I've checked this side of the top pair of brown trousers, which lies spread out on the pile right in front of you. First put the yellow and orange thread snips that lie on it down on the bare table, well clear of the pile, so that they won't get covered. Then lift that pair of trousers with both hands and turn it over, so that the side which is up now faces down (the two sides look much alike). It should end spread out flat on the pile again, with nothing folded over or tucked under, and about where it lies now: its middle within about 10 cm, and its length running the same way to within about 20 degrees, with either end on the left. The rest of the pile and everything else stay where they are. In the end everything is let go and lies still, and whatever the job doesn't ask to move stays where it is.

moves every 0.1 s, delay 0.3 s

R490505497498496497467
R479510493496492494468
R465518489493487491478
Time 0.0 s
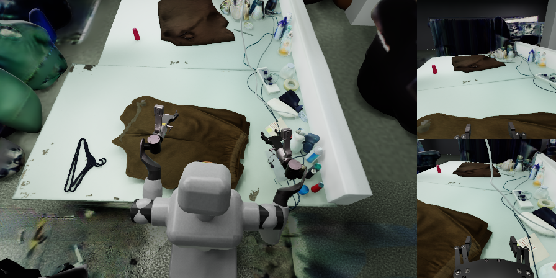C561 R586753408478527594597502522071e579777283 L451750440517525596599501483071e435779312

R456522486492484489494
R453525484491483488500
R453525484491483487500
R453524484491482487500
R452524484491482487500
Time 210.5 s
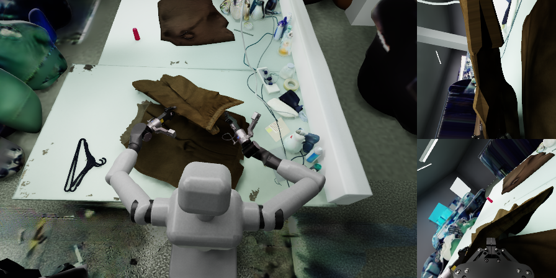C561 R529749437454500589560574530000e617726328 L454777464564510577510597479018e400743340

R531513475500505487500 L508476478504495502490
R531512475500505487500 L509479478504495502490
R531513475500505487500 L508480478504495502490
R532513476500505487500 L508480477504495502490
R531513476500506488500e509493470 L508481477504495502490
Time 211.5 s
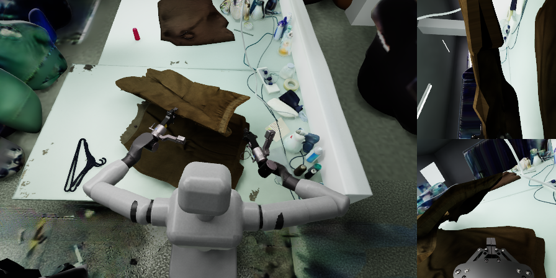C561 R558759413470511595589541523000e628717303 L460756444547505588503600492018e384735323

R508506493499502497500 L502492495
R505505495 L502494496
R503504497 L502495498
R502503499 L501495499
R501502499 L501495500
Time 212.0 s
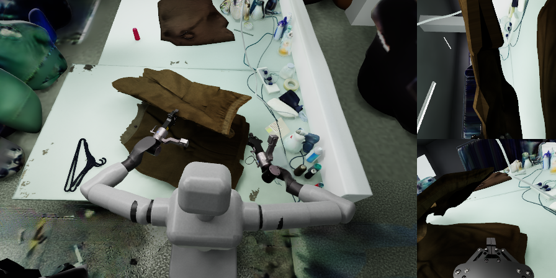C561 R563761410475514596592534520000e630714298 L461754441544504590502600495018e382734321

R501502499 L501495500
R501502499 L501495500
L501495500
L500496501
L500497501
L500498501
hold
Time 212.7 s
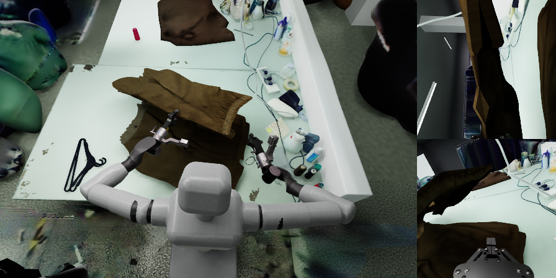C561 R563762409475514596592534519000e630714297 L461753440544503590502600495018e382734321

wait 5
R505496498497498497500 L501504492500499501490
R510493496495497494500 L502508484501498503490
R519482495493495490500 L506517471502498505490
R523479493490493488500 L508524462502497506490
R519474497489493485500 L509530458501497507490
R509475500488491484500 L509534457501497508490
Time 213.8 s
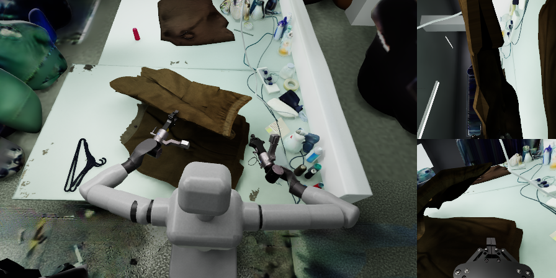C561 R566761407472523593593530521000e630711292 L461753437542502591499600498018e382734320

R484477508490487485500 L508534464501498507490
R469482515491485486500 L506533471500499505490
R453486519491483488540 L505532478500499504490
R449488521492484488540 L505531480500499504490
R445493520492484488540 L504530484500499504490
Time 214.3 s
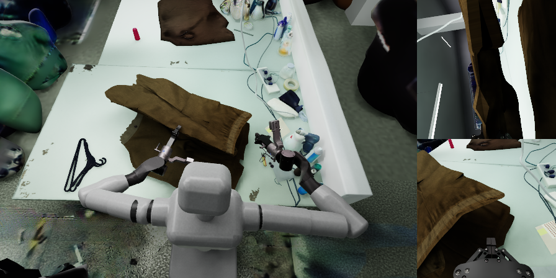C561 R567755406466551579594512533000e629707287 L464766420536502593487599504018e381736315

R444498519491484489522 L503529486500498504490
R446505518494487492509e474512563 L502525489497499503490
R447511516497490496500e473514551 L502523490494500502490
R448522511497490498500 L501519493494500502490
R451526510497490497500 L501519493494500502490
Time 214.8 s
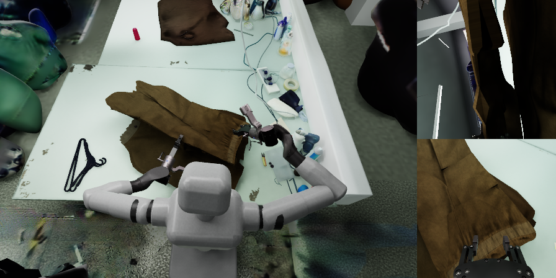C561 R539754415459572556581500559048e622713321 L466779412534503594480598504018e383741314

R452528508496491497500 L501519494494500502490
R451528508496491497500 L500519495493500503490
R459524507497492497500 L500518496493500502490
R466519506498493498500 L499517495494500502490
R477513505498496498500 L499517495495500502490
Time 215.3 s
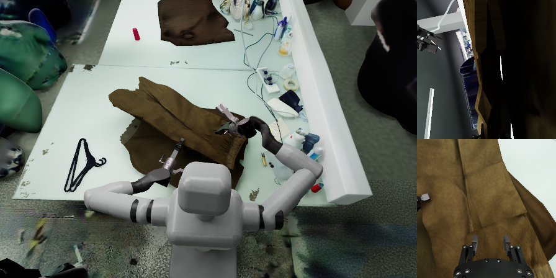C561 R517764419454576546572500570048e609718339 L467784411534509593477597499017e383741314

R483509504499497499500e485492513 L499516495495500502490
R491504503e493489507 L498515494494499501529
R498500503 L497515494492499501529
R500498502 L497513493490499501524
R500498502 L498510492490500501507
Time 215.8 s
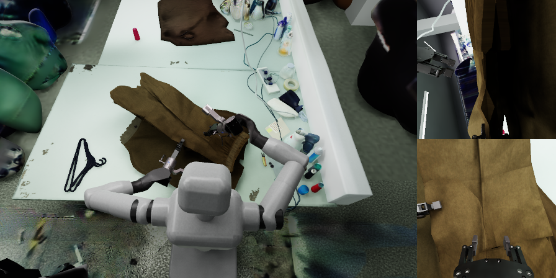C561 R503773421452579539565501576048e599719349 L467786411534514593476597495017e383741315

R500498501 L495507483491501500500
Re499491502 L490506476492502500500
Re499490502 L487506471493503501500
R502499501 L486506470494503501500
R500500500 L488507473494502500500
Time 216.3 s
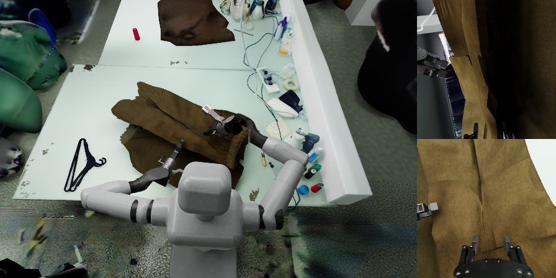C561 R503772421452579539565501576048e598717349 L466788407534526590475595482043e381737313

L490509476494502501500
L494508482495501501500
L495509487496500501500
L497509491496500500500
Re499493501 L498509493497500500500
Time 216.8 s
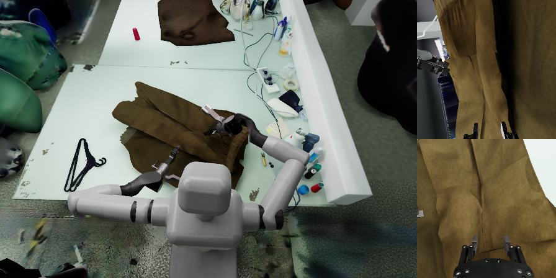C561 R503772421453579539565501576048e598715350 L461787397538530587474594479043e376727307

Re499494501 L499508494
L499509494497500501500
L498509494497500501500
L499508495497500501500
L499506496
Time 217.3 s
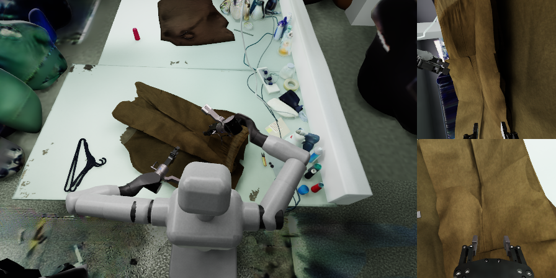C561 R503772422453579540565501576048e598713350 L460787396539531587474594478043e375725306

L500503498
L500502498
hold
hold
hold
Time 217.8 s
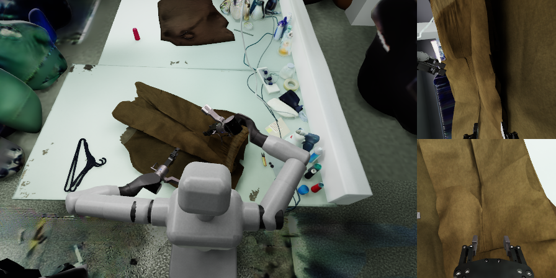C561 R503772421453579539565501576048e598713350 L460789395539533586474593476043e375725306

hold
R494509501500498498500
R487518501500495497500
R479528501501493497500
R477533501501493496500
R476536500500492495500
R476535501500492496500
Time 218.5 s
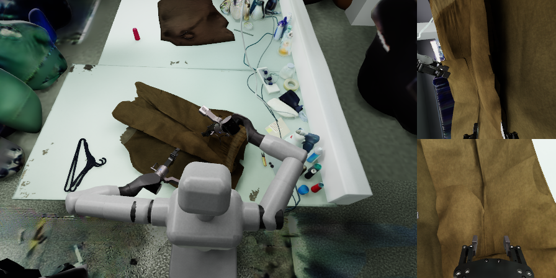C561 R499776422453580538561498579048e595714352 L460789394539534586473593475043e375725306

R483528503500495497500
R489523503
R494519504e489514502
R497523502e491515501
R500523499
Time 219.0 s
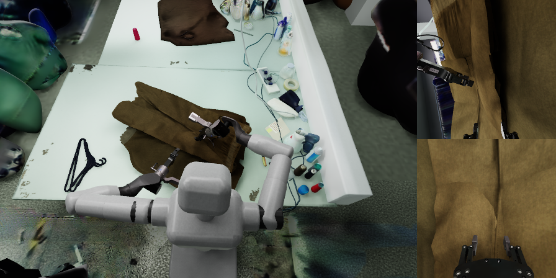C561 R488790423453581534551494586048e583718357 L460789394539534586473593475043e375725306

R502523497498500498500
R505521496498500497500
R507521495498500496500
R508520495498500496500
R509519495498500497500
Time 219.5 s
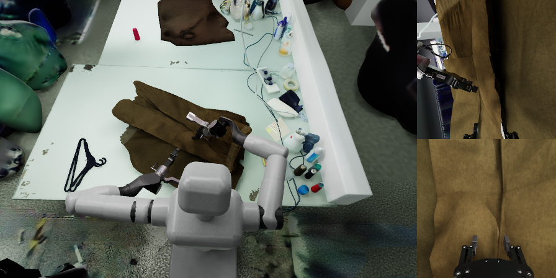C561 R484792426451580535551494586049e579721358 L460789394539534586473593475043e375725306

R509519494497501497500
R510519494497501496500
R510519494497501496500
R510518494498501496500
R510518494498501496500
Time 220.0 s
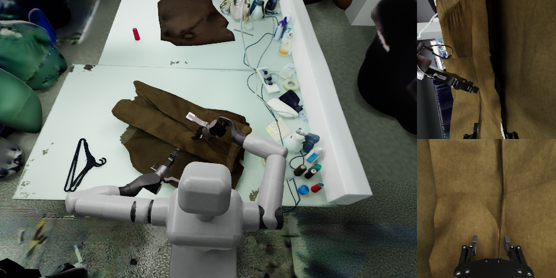C561 R484793426450579535550494586049e579721358 L460789394539534586473593475043e375725306

R510519494497501496500
R510519494497501496500
R510518494497500496500
R510518494497500496500
R510518494497501496500
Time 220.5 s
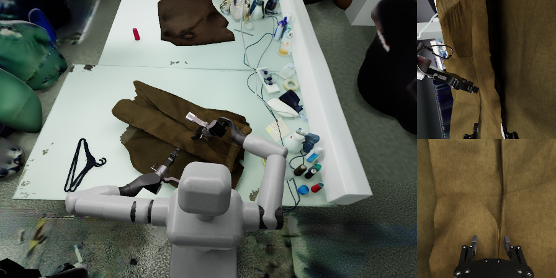C561 R484793426451579535551493586049e579721358 L460789394539534586473593475043e375725306

R510518494498501496500
R500500500500500500500
hold
R503498498
R505500498
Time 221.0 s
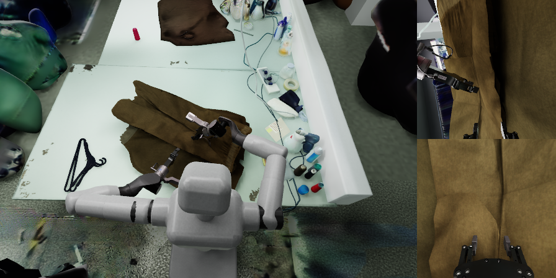C561 R484793426451580535551494586049e579721358 L460789394539534586473593475043e375725306

R505502499
R504504500
R504504500
R504504500
R504504500
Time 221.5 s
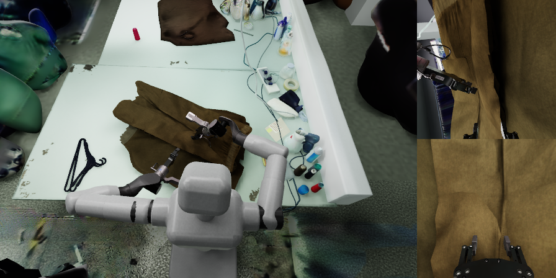C561 R483791426450579535550494586049e579720358 L460789394539534586473593475043e375725306

R503503500
R503503500
R502503500
R502502500
R502502500
R501502500
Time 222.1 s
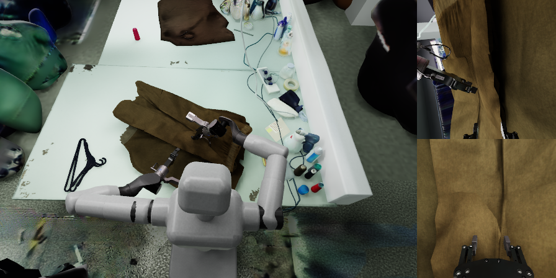C561 R484791426450579535550494586049e579720358 L460789394539534586473593475043e375725306

R501502500
R501504500
R501506500
R501505499500500500460
R500504499500500500460
R501504499500500499462
R500507494498499499478
R498507492498499500489
R498506492498499500490
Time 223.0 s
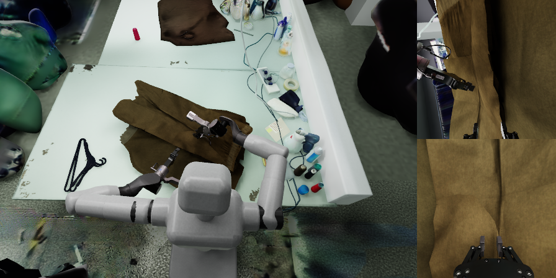C561 R485791428451579537551492585017e580721358 L460789394539534586473593475043e375725306

R498506492498499500490
R498506493
R498506493
R497506493
R497506493
R498506493
R498506493
R497506493
R497506493
R498506493
R498506493
R497506493
R497506493
R498506493
R498506492
R499505495 L492490504495499495500
R500504498 L484480508491498491500
R500504498 L472461517488497488500
R499503497 L466452520483496484500
R499503497 L466452535482493483460
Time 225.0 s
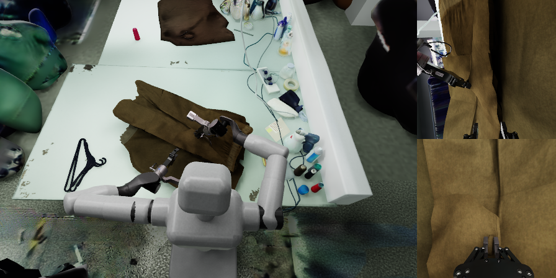C561 R485791428451579536551493585010e580721358 L458789394540537584478593469043e374721305

R499503497 L471460546480490483460
R499503497 L477471558479488484469
R499503497 L484477565479487484488
R499503497 L488482567478487483500
R499503497 L489483567477487483500
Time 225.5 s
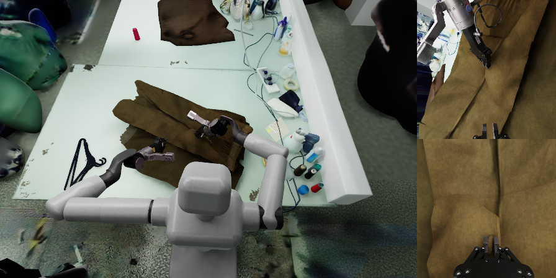C561 R485792428450579536551493586010e579720358 L444774407543556571511575435006e373709301

R499503497 L493490567477485484500
R499503497 L498495566477483485500
R499503497 L508509561479482488500e549518568
R499503497 L514520558480481492500e557510565
R499503497 L519524546482483494500
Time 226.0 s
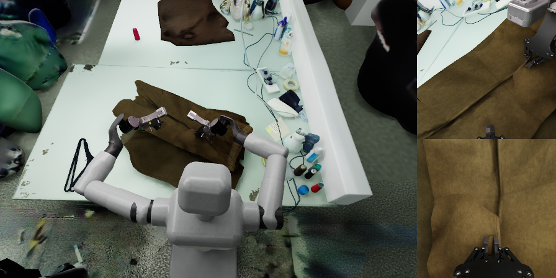C561 R485792428450579536551493586010e579720358 L438770437545572553545533417000e383726326

R499503497 L516521539485485495500
R499503497 L511518525492492497500
R499503497 L508515515498498499500
R497502493501499499490 L504512508
R495500490503499498490 L503509505
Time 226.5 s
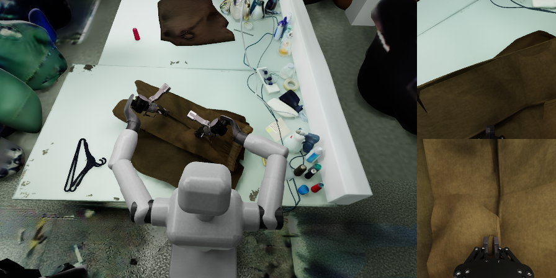C561 R485792428450579536551493586010e580720358 L443781460541581541570501428000e407729353

R495495489506499498490 L502506503
R495490489507499498490 L501504502
R494483489510498498490 L500502501
R491477490513498498490 L499502501
R491475489515498498490 L499502501
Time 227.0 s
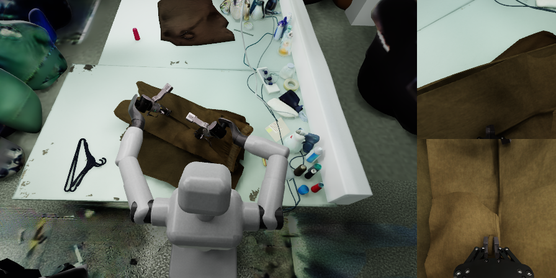C561 R486790427454578542551485584010e581720357 L445786463541581541570500429000e413729357

R490474489515497498490
R488475487516496499490
R486476485518496499490e505510496
R485477482518495500490e503512496
R484478480516495500490
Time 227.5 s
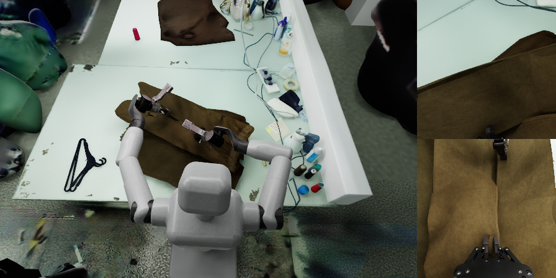C561 R485782423458569559548462579010e585721356 L445786463541582541570500429000e414729357

R486481484513496500490
R487484487510497500490
R489488491506497501490
R490489493504497502490
R492491496502498502490
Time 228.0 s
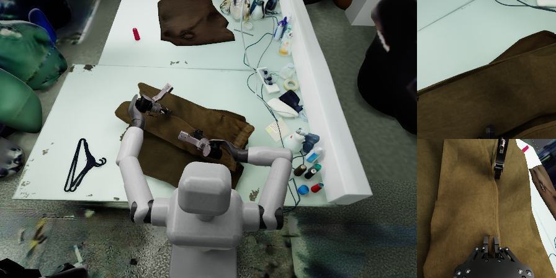C561 R482775417458553574543439567010e587724355 L445786463541581541570500429000e414729357

R492492497501499502490
R493492498
R493492498501499502490
R493492498501498503490
R493492498501498503490
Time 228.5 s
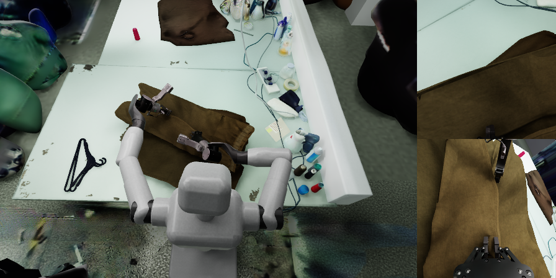C561 R481774415458550576541436565010e586724355 L445786463541581541570500429000e414729357

R494494499
R496495499
R497496499
R498497500
hold
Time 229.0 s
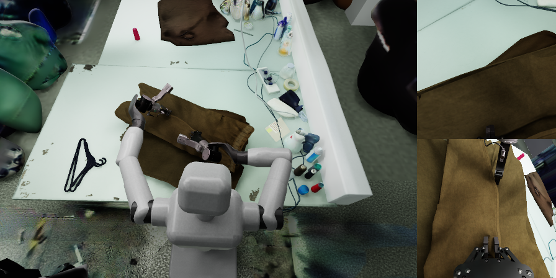C561 R480773415456549575542437565010e586724355 L445786463541581541570500429000e414729357

hold
hold
hold
hold
hold
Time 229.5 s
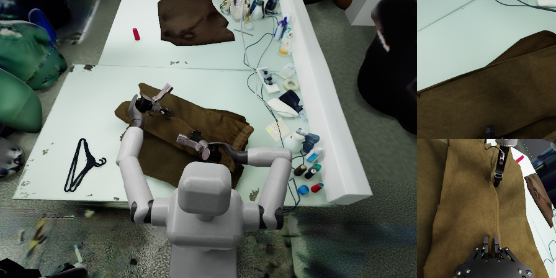C561 R480772415455548575542437565010e586724355 L445786463541581541570500429000e414729357

hold
hold
hold
hold
hold
hold
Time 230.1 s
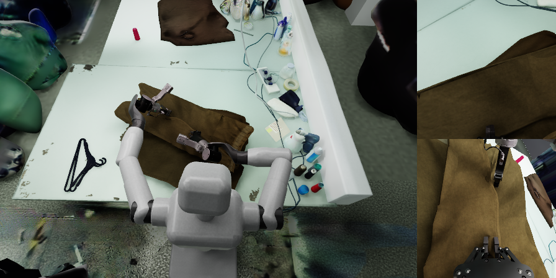C561 R480772415455548575542437565010e586724355 L445786463541581541570500429000e414729357

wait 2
R499499498502500499490 L500500497499500501500
R498498495504499499490 L499501494499501501500
R496496490508497499490 L498503490499503501500
R494496487510495500490 L497505487498503502500
R493494483513494500490 L498506486498503502500
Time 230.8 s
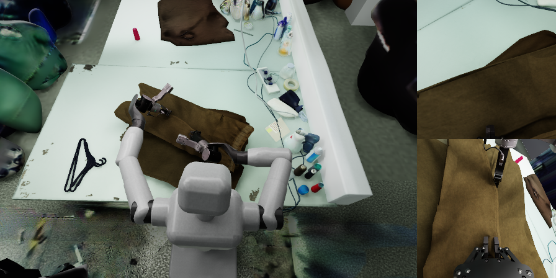C561 R479771415455547576541435564010e586724355 L445786463541582540570500429000e413729357

R492494480515494499490 L498506485498503502500
R491496477515493498490 L498505486499503502500
R490499476514493498490 L499503488500503501500
R489500475514493498490e497509499 L500502490
R488499475513492497490e495509499 L500503492500501501500
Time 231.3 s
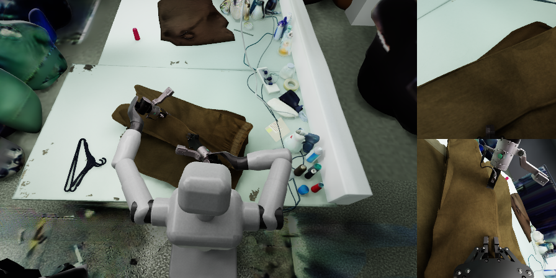C561 R476766408449528581536421550010e586725354 L445788456541584536566499425000e409731354

R488501475513493497490 L500502496
R488501474513493497490 L500502498
R487504473514492497490 L498502500
R488505474514492496490 L497502501
R489510475511494496493 L497501502
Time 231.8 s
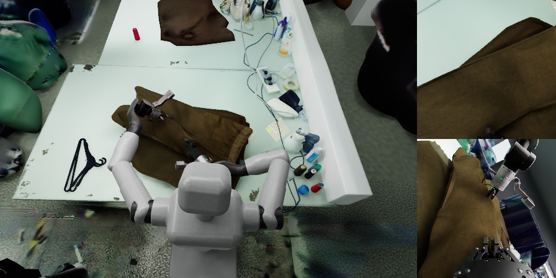C561 R472765398440510579527409532010e584728354 L446789452541584534564500423000e405732351

R493515480509498495500 L497500502
R494514484506499495500 L498500501
R500500500500500500500 L500500500
R500500500500500500500
R501502499
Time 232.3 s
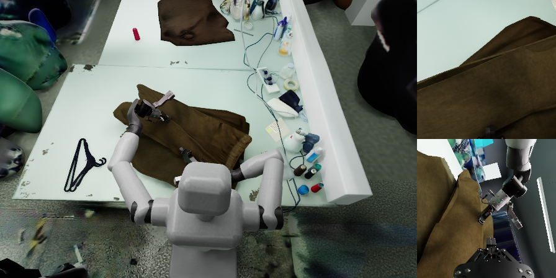C561 R465766386432496573520403513000e578731356 L445789452541585534564500423000e405732351

R500507497
R502505500
R502505500
R502505500
R502505500
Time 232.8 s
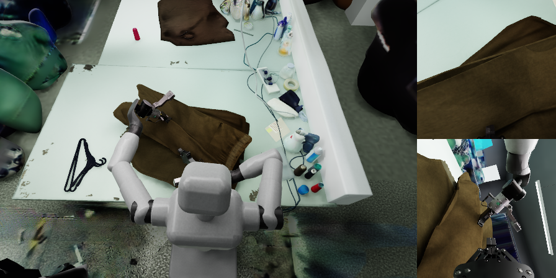C561 R465765386432495573520403513000e578731356 L445790452541585535564501423000e405732351

R502504500
R501503500
hold
hold
hold
